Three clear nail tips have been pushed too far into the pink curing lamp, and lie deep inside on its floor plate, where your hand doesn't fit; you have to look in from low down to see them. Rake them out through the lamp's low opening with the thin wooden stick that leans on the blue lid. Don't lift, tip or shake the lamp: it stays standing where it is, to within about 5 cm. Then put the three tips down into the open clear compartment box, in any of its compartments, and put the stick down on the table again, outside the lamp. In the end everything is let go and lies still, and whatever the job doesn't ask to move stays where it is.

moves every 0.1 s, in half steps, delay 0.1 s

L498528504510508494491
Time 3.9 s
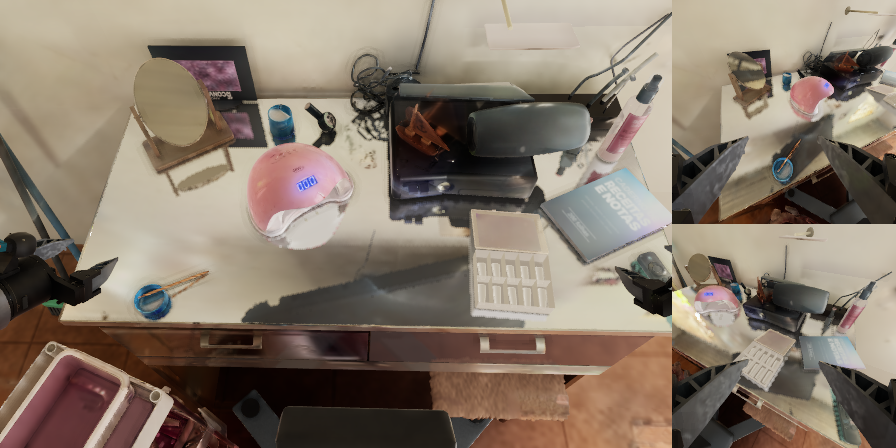C557 R601659335472559575593498536082e611623208 L404660341533558574592500460083e391635217

L496558508521516489491
L492562500511512488495
L492560502511512488490
L494562510521516487491
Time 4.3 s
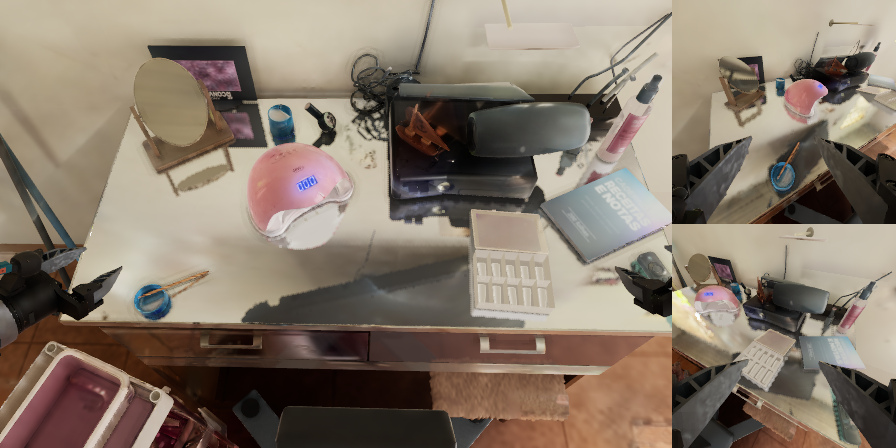C557 R601659335472559575593498536082e611623208 L404669343545545577586500449070e391637218

L494558504512512491495
L494558504508516494492
L496562510510526494492
L494558508504518496500
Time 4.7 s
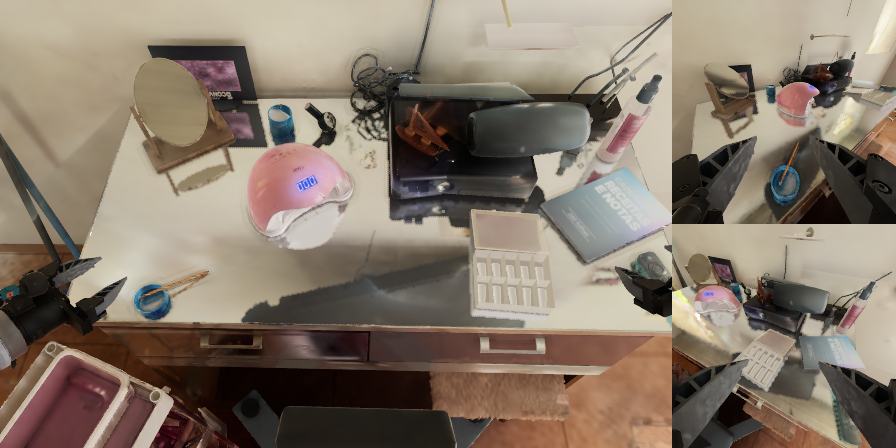C557 R601659335472559575593498536082e611623208 L403682343559534573578500437059e389637225

L494550508496522506500
L498546506493528512500
L494532508494518510500
L496526506492518510500
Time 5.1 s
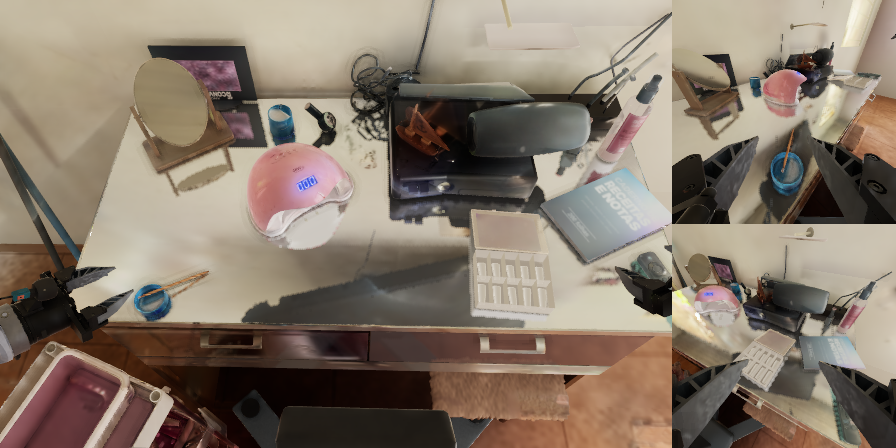C557 R601659335472559575593498536082e611623208 L402691344568540561567501425058e384633239

L498528502491520512500
L496522506491518514500
L498512504494510508500
L496508506496510506500
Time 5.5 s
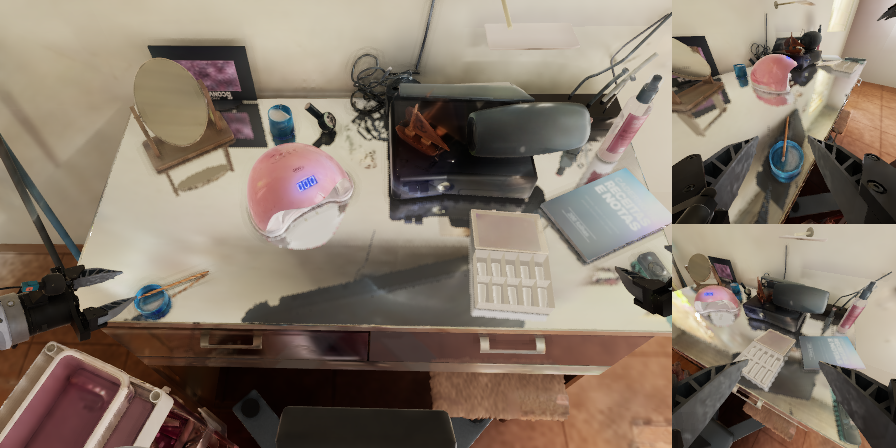C557 R601659335472559575593498536082e611623208 L402695344571547552559501419058e382630247

L498512502496510506500
L498508508498508506500
L498506506498508504500
L500508504498508504500
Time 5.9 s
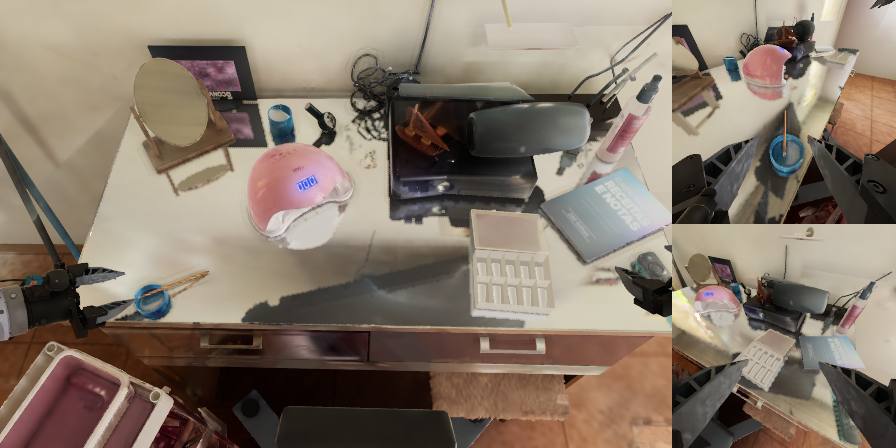C557 R601659335472559575593498536082e611623208 L402698344573552545552501415058e383632251

L500508506498506504500
L500508506496506502500
L500504504
L502498506
